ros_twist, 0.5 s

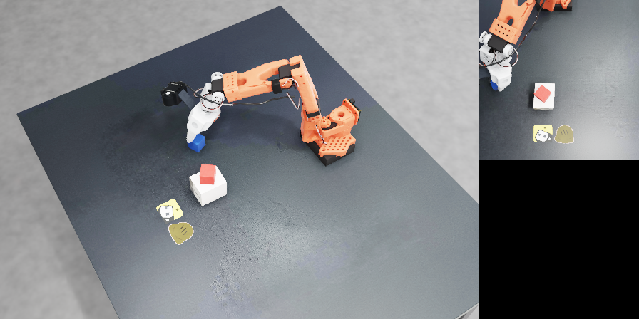R 245 -140 59, 33 -18 -93, 86 47 22, 52. Camera 571 583 1049, -31 -50 -81, -85 52 0

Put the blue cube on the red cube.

twist: {linear: {x: -0.002, y: -0.002, z: -0.051}, angular: {x: 0.12, y: 0.20, z: -0.04}}
gripper: {position: 0.052}
